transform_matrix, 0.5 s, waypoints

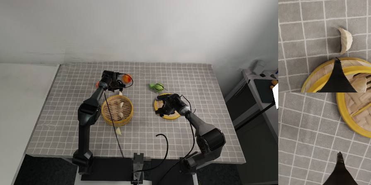R 277 -168 134, 12 2 -99, 24 -97 1, 42. L 481 152 102, 20 -11 -97, -8 -99 10, 52. Camera -163 18 1023, 56 -2 -83, 0 -100 3
right matrix: 0.964 0.238 0.119 0.277 0.237 -0.971 0.024 -0.168 0.121 0.005 -0.993 0.134; gripper: 0.042
left matrix: 0.978 -0.076 0.196 0.481 -0.055 -0.992 -0.111 0.152 0.203 0.098 -0.974 0.102; gripper: 0.052

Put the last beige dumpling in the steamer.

right matrix: 0.964 0.238 0.118 0.277 0.237 -0.971 0.022 -0.168 0.120 0.007 -0.993 0.134; gripper: 0.043
left matrix: 0.988 -0.028 0.152 0.494 -0.004 -0.988 -0.153 0.150 0.154 0.150 -0.977 0.076
